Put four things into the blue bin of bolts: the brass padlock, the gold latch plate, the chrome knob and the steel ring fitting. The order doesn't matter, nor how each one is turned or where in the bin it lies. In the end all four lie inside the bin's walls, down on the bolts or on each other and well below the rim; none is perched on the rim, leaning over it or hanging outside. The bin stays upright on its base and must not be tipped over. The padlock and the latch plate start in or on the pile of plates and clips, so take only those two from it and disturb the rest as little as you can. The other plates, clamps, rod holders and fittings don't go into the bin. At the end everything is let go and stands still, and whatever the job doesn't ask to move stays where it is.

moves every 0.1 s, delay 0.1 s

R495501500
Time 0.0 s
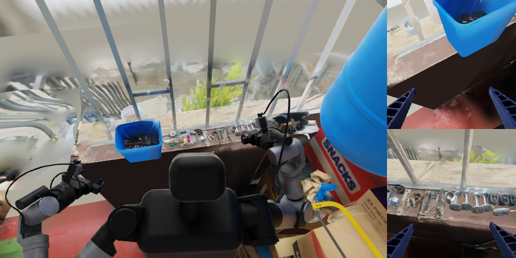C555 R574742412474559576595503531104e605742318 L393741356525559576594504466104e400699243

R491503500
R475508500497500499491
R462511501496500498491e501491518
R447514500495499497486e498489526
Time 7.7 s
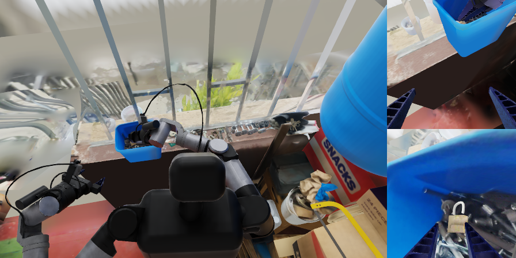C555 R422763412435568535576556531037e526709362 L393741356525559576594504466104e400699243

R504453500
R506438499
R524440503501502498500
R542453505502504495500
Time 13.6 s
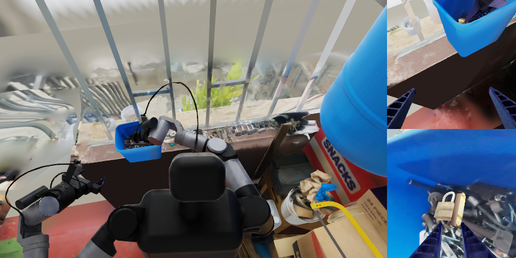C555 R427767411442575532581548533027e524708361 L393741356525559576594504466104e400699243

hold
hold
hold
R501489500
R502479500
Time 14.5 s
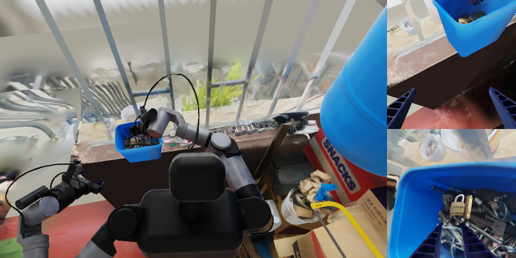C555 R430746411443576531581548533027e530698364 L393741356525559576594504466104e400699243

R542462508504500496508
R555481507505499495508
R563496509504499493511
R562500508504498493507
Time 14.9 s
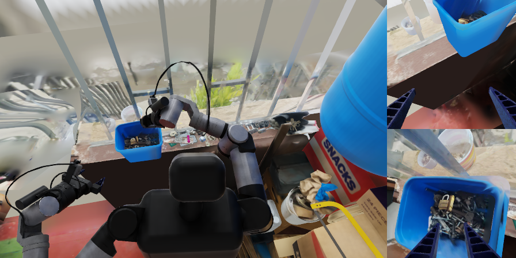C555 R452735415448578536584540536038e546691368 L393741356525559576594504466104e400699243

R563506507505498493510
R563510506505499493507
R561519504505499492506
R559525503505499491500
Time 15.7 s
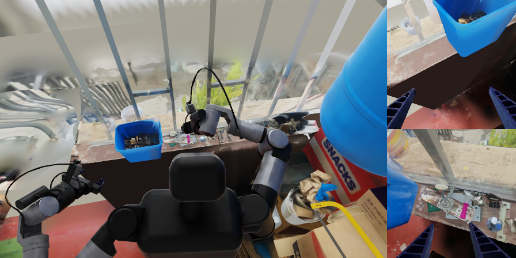C555 R498751420464581547589515542049e581696364 L393741356525559576594504466104e400699243

R543543495504499492500
R541540495504499493500
R530529495502499495500
R519519497501499497500
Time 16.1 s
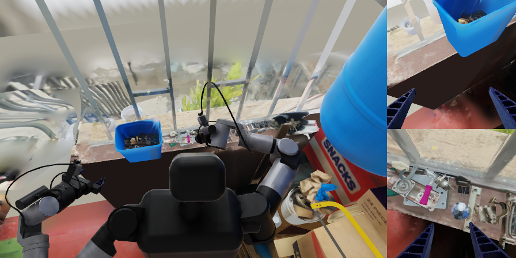C555 R516768419473581551590502544049e592704359 L393741356525559576594504466104e400699243

R507508499
R503504498
hold
hold
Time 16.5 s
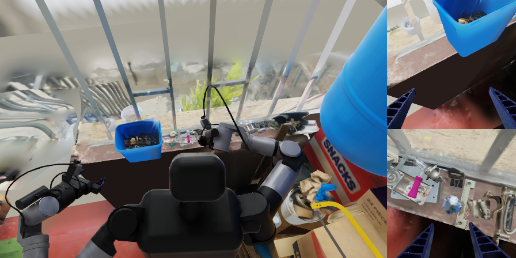C555 R519771418474581552589500545049e594706357 L393741356525559576594504466104e400699243

hold
R498510506
R495519512
R493526514
R492526515
R494520511
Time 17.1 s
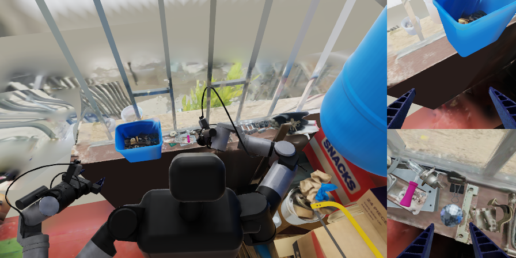C555 R516780424474581552589500545049e590710359 L393741356525559576594504466104e400699243

R497514507
R498507504500500500473
R499503501499500500473
R499501500500500500485
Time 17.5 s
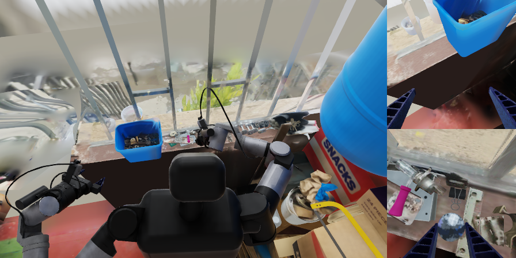C555 R515783426474581552589500545035e588712360 L393741356525559576594504466104e400699243

R499500500500500500488
R499501499500500500488
R499501499500500500488
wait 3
R499489502
R499477505
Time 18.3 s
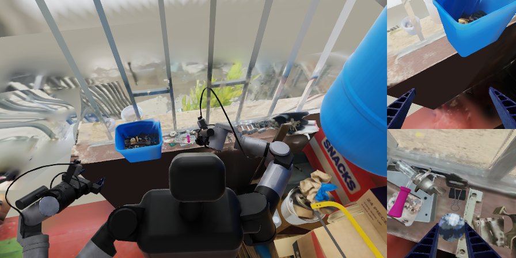C555 R515783425474582551590500544035e587710360 L393741356525559576594504466104e400699243

R495454511500500501490
R493439513
R474440507499499505490
R458450495496498508490
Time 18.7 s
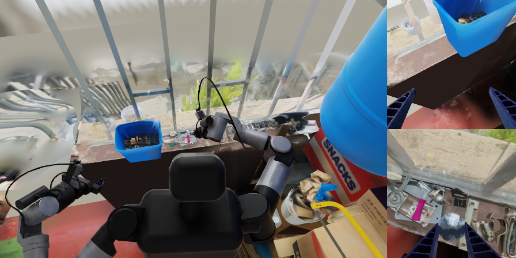C555 R510763428471582549589504545035e583703363 L393741356525559576594504466104e400699243

R448458488495498509490e471494512
R447460487495498509490e468496511
R445462485493497510490
R446461486494498510490
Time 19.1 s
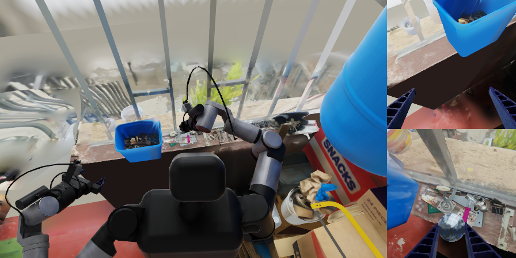C555 R490749421460583540586518548035e572700367 L393741356525559576594504466104e400699243

R445465487494498509490
R442470486494498509490
R440477488495498508490
R437482488495498508490
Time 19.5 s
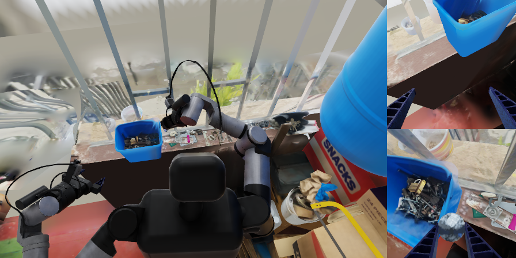C555 R465737414449580531581533548035e556696369 L393741356525559576594504466104e400699243

R436490489495499507490e447500494
R436494490495499507490e445499489
R443509491496499506490
R452520495497500505490
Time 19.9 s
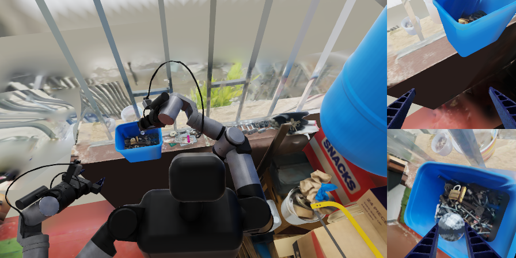C555 R435735408439576522575546548035e534696366 L393741356525559576594504466104e400699243

R471536498498500502490
R486545501
R495547503
R497544501
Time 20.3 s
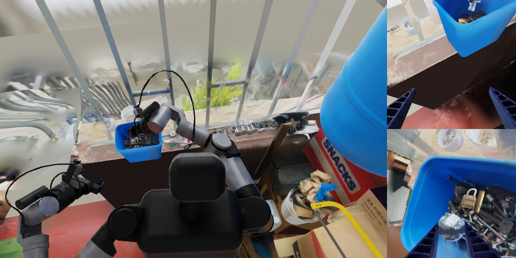C555 R426750407437575521574548548035e525702362 L393741356525559576594504466104e400699243

R499532502
R501522501e501504500
R500509502500501500514e502497502
R503503505501501499512
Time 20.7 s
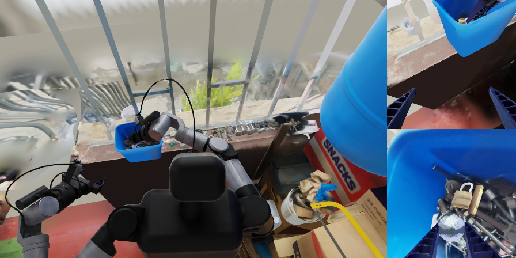C555 R425763406438576520574548547038e524707361 L393741356525559576594504466104e400699243

R501498504500501501508
R501499503
R502499503
R501498503
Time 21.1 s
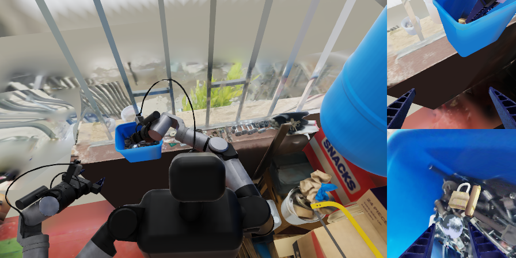C555 R426763406437575521574548547046e525707362 L393741356525559576594504466104e400699243

R501499502
hold
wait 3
R501488500
R503476500
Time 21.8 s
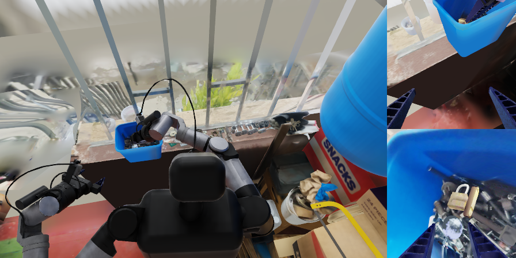C555 R426762407437575521574549547046e525706362 L393741356525559576594504466104e400699243

R506454500
R509440500501500499500
R528445504504503497500
R547459506506505494500
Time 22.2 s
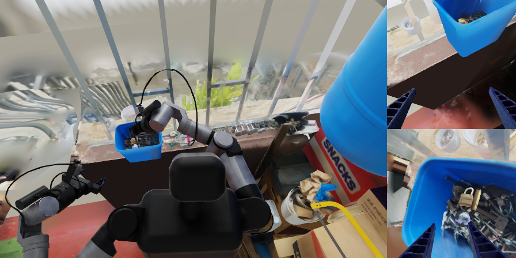C555 R431743407439576522575548545046e530697364 L393741356525559576594504466104e400699243

R561482508508506491500
R564496507508507490500
R567507507507507490500
R567509509506506492500
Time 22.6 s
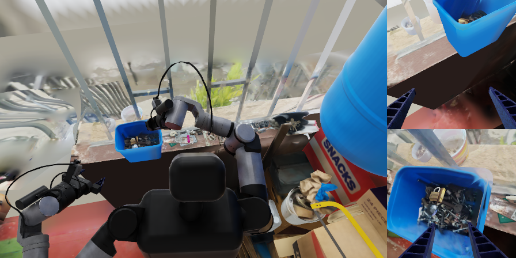C555 R460735412453579539586532539046e552691369 L393741356525559576594504466104e400699243

R567515509505505492500
R567519510505505493500
R565522509504505494500
R564524510503504495500
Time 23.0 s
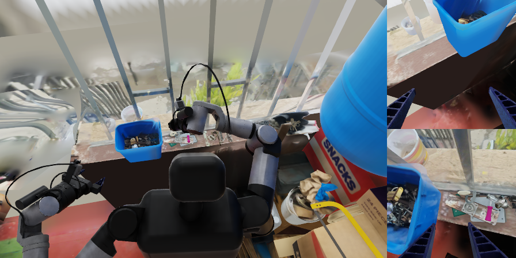C555 R484740417462580547591522535046e570692367 L393741356525559576594504466104e400699243

R563525511503504495500e544518485
R564526511503504495500e542519482
R563524510502504496500
R564523511503504496500
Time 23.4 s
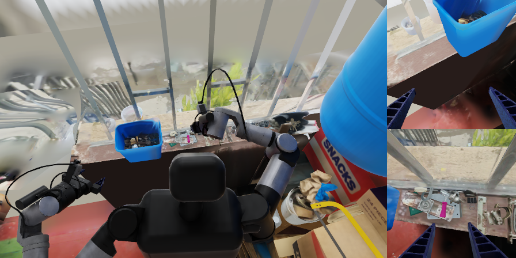C555 R512750422471580553594514530046e589697361 L393741356525559576594504466104e400699243

R564523511503504495500
R564524511503505495500
R564525511503505496500e528510473
R565526510502504495500e525510473
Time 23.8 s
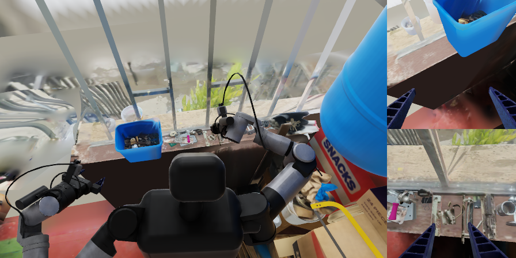C555 R542761428480578560597506524046e604699349 L393741356525559576594504466104e400699243

R557521510502504496500
R551518509503504497500
R532512506502503498500
R518508502
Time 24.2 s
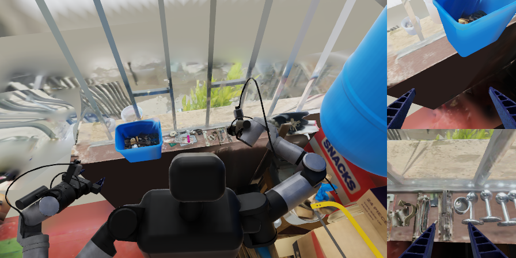C555 R560767432486576563598501520046e611701342 L393741356525559576594504466104e400699243

R506503501
R504503500
R501502500
R501502499
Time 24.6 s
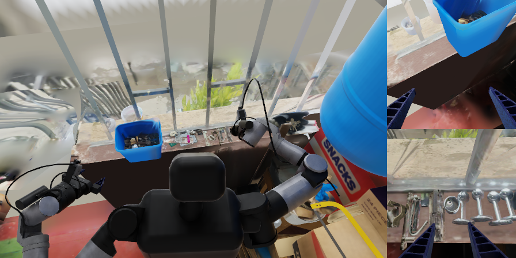C555 R563768433487576563598501519046e611702341 L393741356525559576594504466104e400699243

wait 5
R499510508
R497519515
R495526519
R496527521
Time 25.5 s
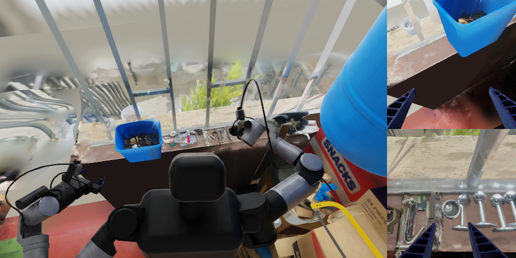C555 R562774437487576563598500519046e609705343 L393741356525559576594504466104e400699243

R497520516
R498512510
R498504506500500500471
R499501502500500500471
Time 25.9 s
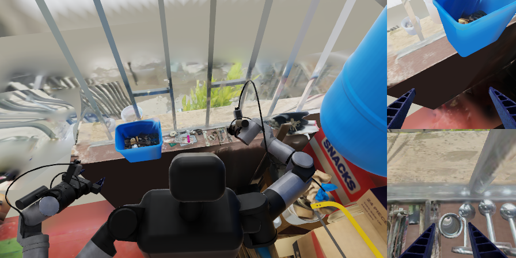C555 R562781442487577563598500519040e605710347 L393741356525559576594504466104e400699243

R499499501500500500484
R499500501500500500488
R499500501500500500488
R498500500500500500488
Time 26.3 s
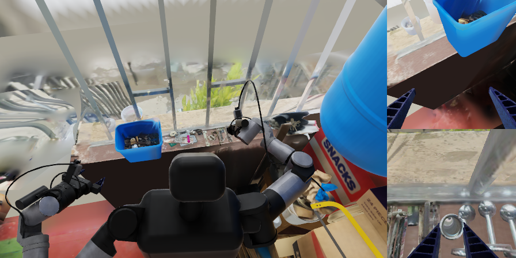C555 R562781443488577563598500519030e605710347 L393741356525559576594504466104e400699243

hold
hold
hold
hold
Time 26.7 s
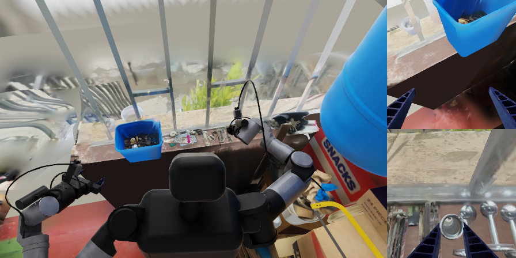C555 R561781443488577563598500519030e605710347 L393741356525559576594504466104e400699243

hold
R500487499
R500474499
R495452500
R489439497501499501490
R464448495502498503490
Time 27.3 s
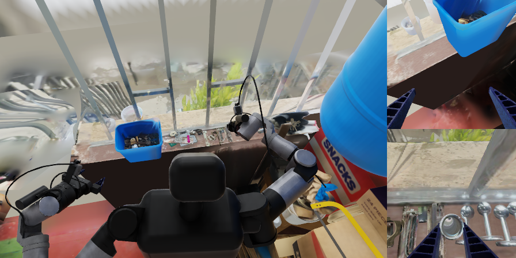C555 R559765441487577562598501519030e604705349 L393741356525559576594504466104e400699243

R446465492501499503490
R433475488500497504490e475507522
R434475490501497504490e471508523
R433477489500498505490
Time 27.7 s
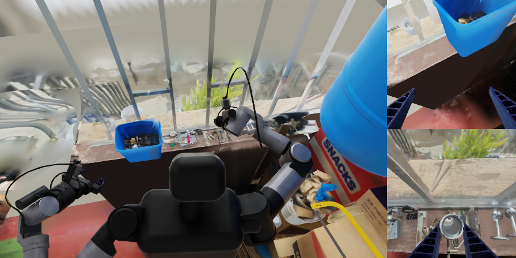C555 R534753436482576562598506521030e596702356 L393741356525559576594504466104e400699243

R434476489500498505490
R435477489500498504490
R436479489500498504490
R436478490500498504490
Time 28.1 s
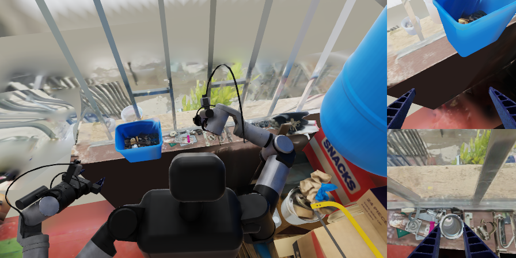C555 R506744431475575561596513523030e579702364 L393741356525559576594504466104e400699243

R437478490500499504490e450499514
R436479490500499504490e447499511
R435479489500499505490
R436480490500499505490
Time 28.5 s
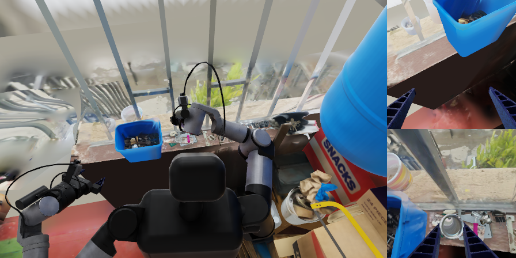C555 R482737427470574560595518525030e561700369 L393741356525559576594504466104e400699243

R436484489500499504490
R435490490500499505490
R433494490499498505490
R440508492499499505490
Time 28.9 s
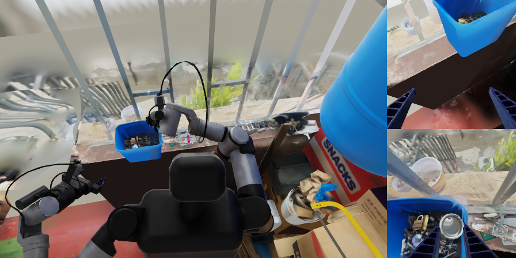C555 R454731421463572559593525527030e539697367 L393741356525559576594504466104e400699243

R445518493500499505490
R465535496
R481545498
R494551501
